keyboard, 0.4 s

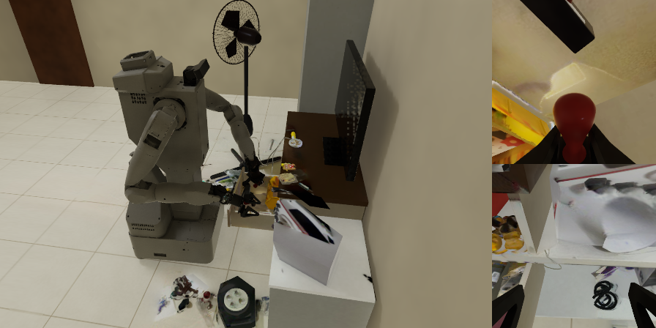R 59 1105 1219, 93 35 -12, -13 -1 -99, 89. L 75 1260 1624, 18 95 25, -73 -4 68, 23. Camera 1641, 0 56 83, 100 0 0

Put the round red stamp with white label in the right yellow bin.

L> d18 r33 s26 i2 e14 l5 x23
